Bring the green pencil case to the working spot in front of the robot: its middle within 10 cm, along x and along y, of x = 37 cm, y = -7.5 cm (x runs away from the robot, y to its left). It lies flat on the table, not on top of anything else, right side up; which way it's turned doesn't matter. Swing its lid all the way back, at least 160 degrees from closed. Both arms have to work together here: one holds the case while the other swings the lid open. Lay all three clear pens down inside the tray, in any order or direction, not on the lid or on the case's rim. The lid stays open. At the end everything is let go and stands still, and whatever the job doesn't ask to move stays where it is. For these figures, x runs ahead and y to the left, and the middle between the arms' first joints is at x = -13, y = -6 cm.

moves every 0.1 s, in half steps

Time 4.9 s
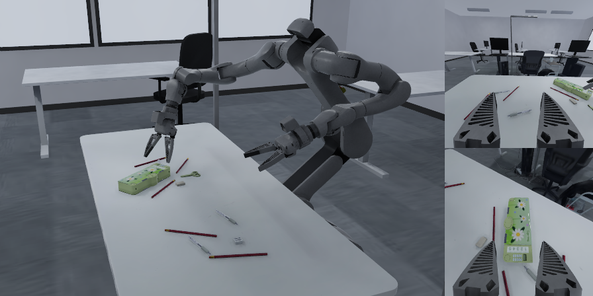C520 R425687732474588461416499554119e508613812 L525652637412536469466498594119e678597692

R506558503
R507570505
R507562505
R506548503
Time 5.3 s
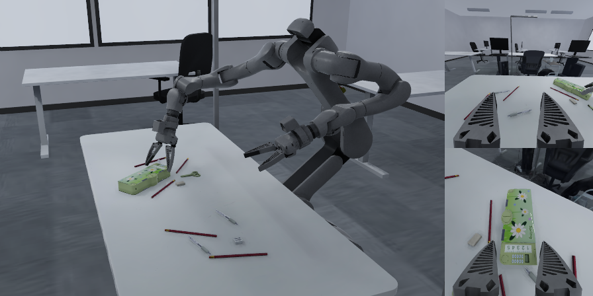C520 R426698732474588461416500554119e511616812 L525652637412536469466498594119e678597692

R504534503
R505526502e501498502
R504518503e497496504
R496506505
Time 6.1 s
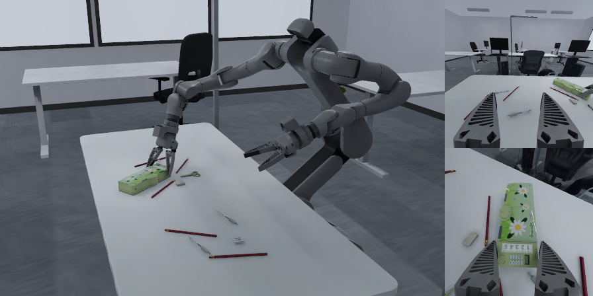C520 R426703732474588461416500554114e511617812 L525652637412536469466498594119e678597692

R501502506
R503502505
R503502505499500498460
R502502504499500498460
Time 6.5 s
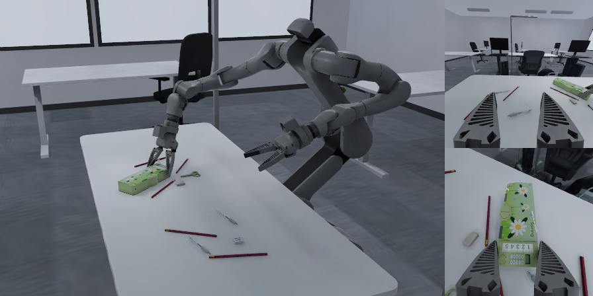C520 R426703732475588460416500554109e511617812 L525652637412536469466498594119e678597692

R500502504500500500460
R500502504500500500460
R500502504500500500460
R501502502
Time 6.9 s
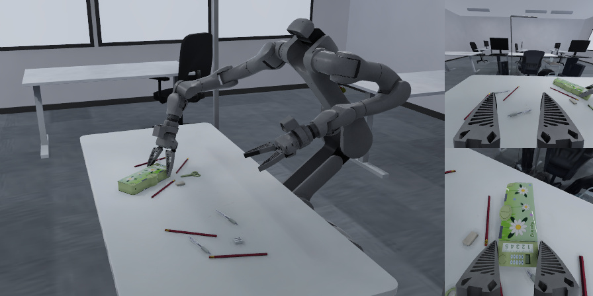C520 R426703732475588461416500554109e511616812 L525652637412536469466498594119e678597692

hold
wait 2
R500476500
R500452500
R517432481500492500490 L490514508499504503492
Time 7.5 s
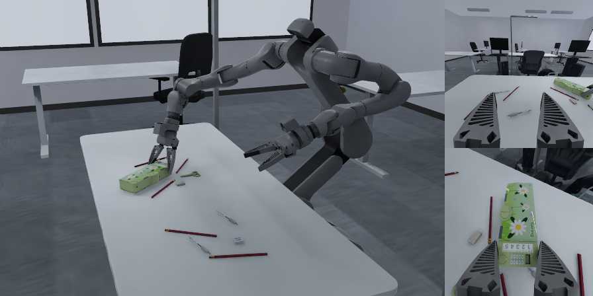C520 R428699732476589461415501553109e510615813 L525652637412536469466498594117e678598692

R533424461499484503490 L480526513499506503492
R563450436499472503490 L466548525498512505475
R582478421499464503490 L453560535498516508480e477562458
R590490414500460500490 L444576540497520511467
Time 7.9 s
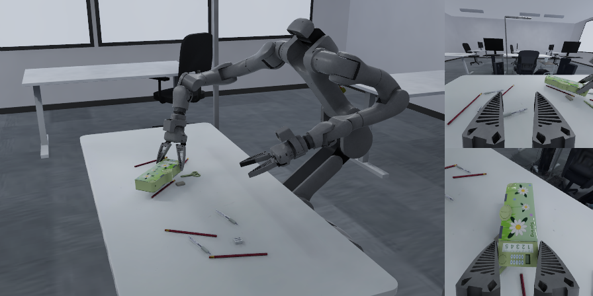C520 R443693721485589457407501536109e509613813 L519663643408532476474498597081e675607686

R584482408497460504490 L437578544495522512479
R585478401496460505490 L434580543495522512465
R592482397496458502490 L434578543497522511479
R588486399496458502490 L438576541497520511467
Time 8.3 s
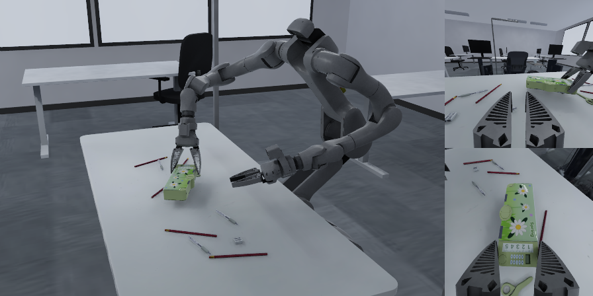C520 R462693706498589455400502509109e507613810 L507679651404525489489498599032e665621678

R583484398495460503490 L438574541495520512481
R559506420495472503490 L447560532496518509480
R537528443497482504490 L456546524497514506493
R515530469497490504490 L472528515498508505490
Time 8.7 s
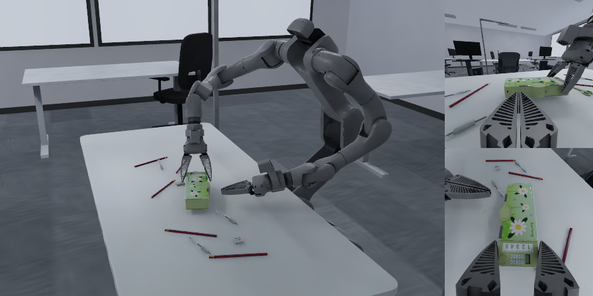C520 R473697694504589455400501492109e505614804 L498691657402520499499500600002e655631672

R505516479 L482518510497506504500
R498506488 L491508505
R501500490 L496502505
R501496490 L498498505
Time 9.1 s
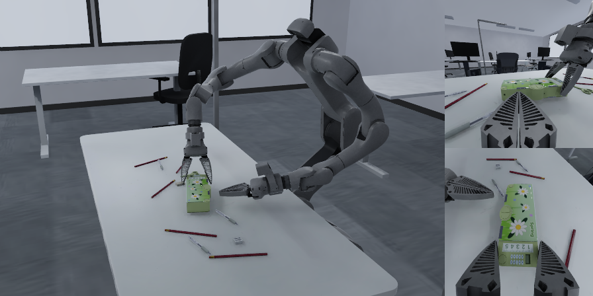C520 R473699694504589454400500491109e505615804 L497693658402519501501501600000e653633670

R501496490 L500498504
R500496488 L499500503
R500494488
R501496493
R500496496
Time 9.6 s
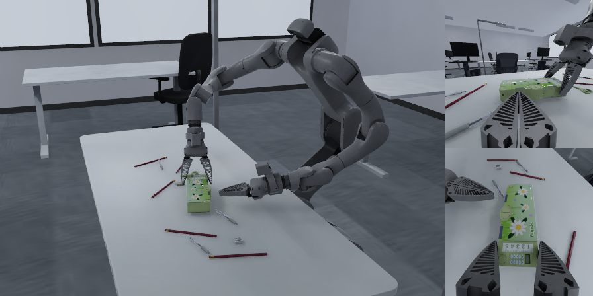C520 R473699693504588454400500490109e506616803 L497693658402519501501501600000e652634670

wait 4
R500514500 L479512500
R500530500 L460524497
R501526502 L468516495
R503512501 L485504494
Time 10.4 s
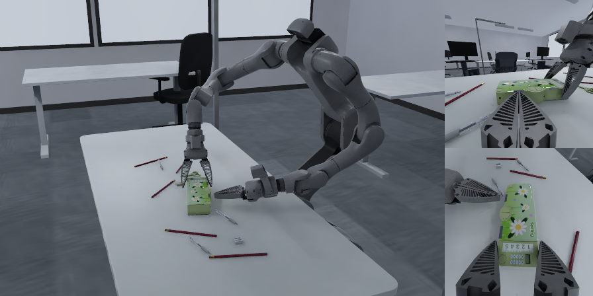C520 R473702692504588453400500490109e506617803 L492696658402519502502501600000e648636669

R501504502 L498500496
R501504502
R499506503
R499506503
R501504502
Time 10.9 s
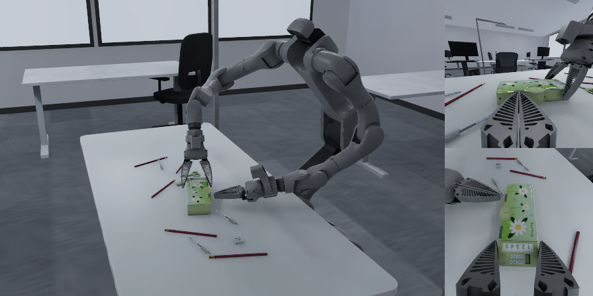C520 R473702692504588453400500490109e506617803 L491696658402519501501501600000e648637669

hold
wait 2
L491502496501498502500
L481504494502496504500
L475502496
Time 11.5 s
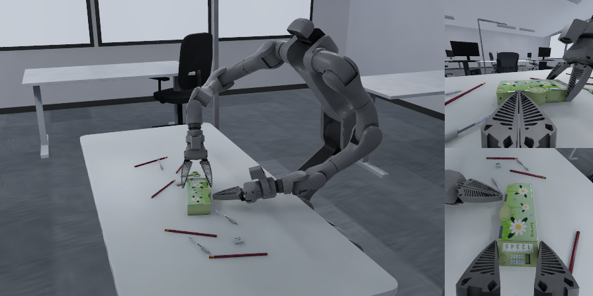C520 R473702692504588453400500490109e506617803 L490696657402518500500500600000e646638670

L476498497
L483498498
L488502500
L493500499
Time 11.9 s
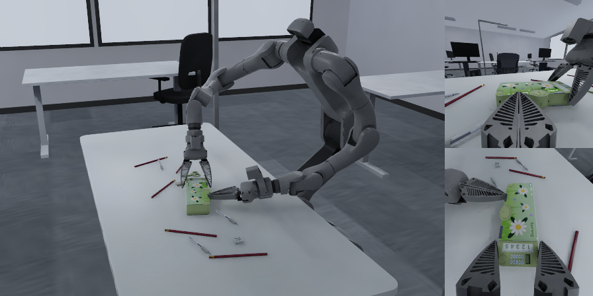C520 R472702692504588453400499490109e506617803 L487696657401517500500500600000e644639669

L496498500
R504500500 L496490500499500503500
R504500500 L495484498
R504500500 L492472498499500507500
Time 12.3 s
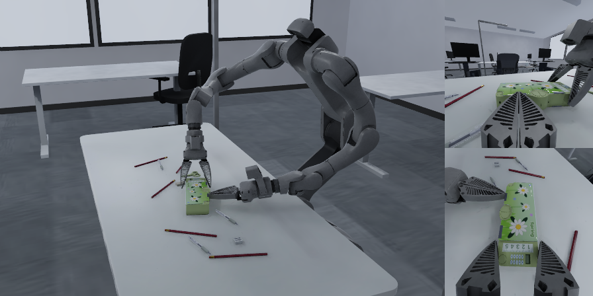C520 R472703692503588453400499491109e506617803 L486695657401517500500500600000e643639669

R504500500 L489464497500500512500
R506500499 L483456498501500513500
R508498498 L477454496501500515500
R511498499 L470452496501500515500
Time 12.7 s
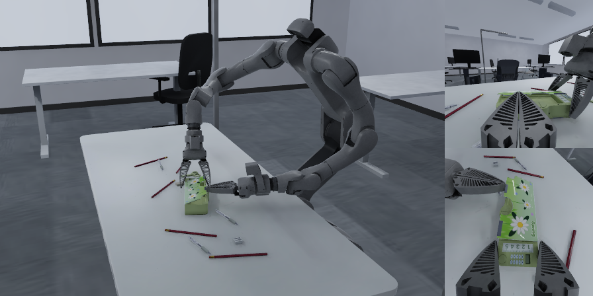C520 R471703692502588453400498491109e506617803 L483686657400507500500500600000e641640669

R511500499 L466456496500500512500
R512500498 L456464495
R512500498 L451470495501500497500
R511500499 L447482495501500490500
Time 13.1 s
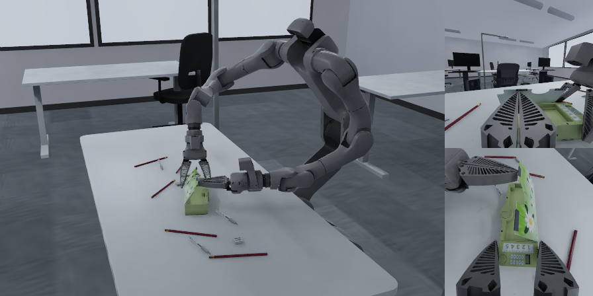C520 R472703693503589454400499491108e506617803 L476681656400505500500500600000e638642669

R508498498 L445484496500500488500
R506500499 L444492494498500480500
L442494493499500473500
L447496495501500472500
